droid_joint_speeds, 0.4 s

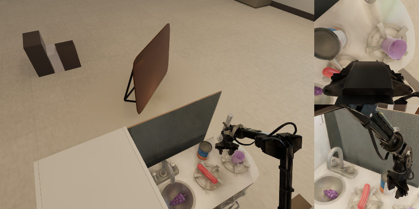R joints -20 36 10 -5 47 18, 328 -132 109, -7 -7 -99, -56 -82 10, 32. Camera 49 362 891, 63 -32 -71, -45 -89 0

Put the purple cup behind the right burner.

[-0.18, 0.03, -0.01, -0.04, -0.06, -0.25, 0.37]
